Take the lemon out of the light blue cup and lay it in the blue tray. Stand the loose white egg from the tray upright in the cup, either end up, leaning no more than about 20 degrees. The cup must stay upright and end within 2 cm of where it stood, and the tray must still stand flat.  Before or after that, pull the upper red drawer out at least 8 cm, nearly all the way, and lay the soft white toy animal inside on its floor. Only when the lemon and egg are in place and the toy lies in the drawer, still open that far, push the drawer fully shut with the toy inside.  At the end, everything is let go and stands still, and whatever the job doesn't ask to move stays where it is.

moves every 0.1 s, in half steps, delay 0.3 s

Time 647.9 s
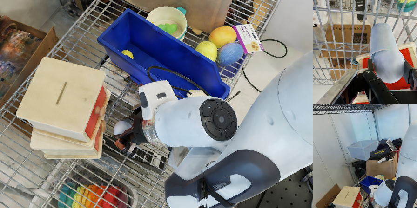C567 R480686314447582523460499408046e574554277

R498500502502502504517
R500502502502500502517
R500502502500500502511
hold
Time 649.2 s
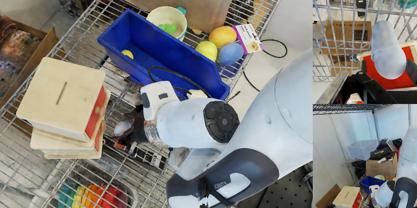C567 R480686315444580524460500408063e574555278

R504480498
R508454496
R510428495500498496500
R508396494497492490494
R508376492495488482494
R506362494491480475495
R506354498492476471500
R508380498493478474500
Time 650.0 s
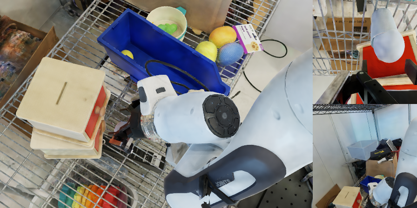C567 R477679315444579523461499408059e577551276

R510406501495482478500
R514450497499486484500
R516482495499490488500
R516500493501494490500
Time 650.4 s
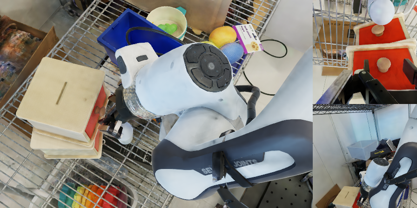C567 R474659316450585515469499405056e586538272

R514504495500494492500
R512502495500496494500
R510500493498496494500
R508498492498496494500
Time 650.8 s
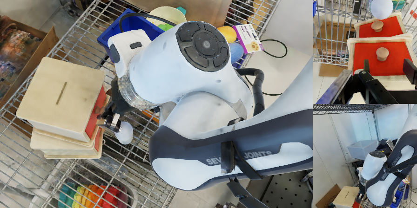C567 R475655316452587513472499404056e589535270

R506496494
R502492498
R500492498
R500494498
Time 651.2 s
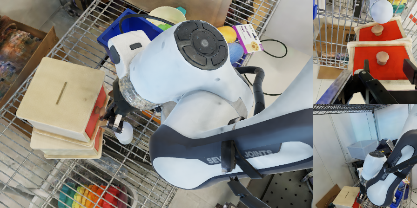C567 R476656316455588512473500404056e589535270

hold
hold
hold
hold
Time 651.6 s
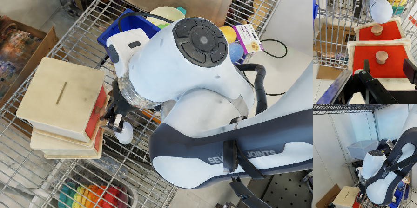C567 R476655315455589512474500403056e589534270

R496514502
R492528504
R482550507
R471570510
R465566512
R463556514
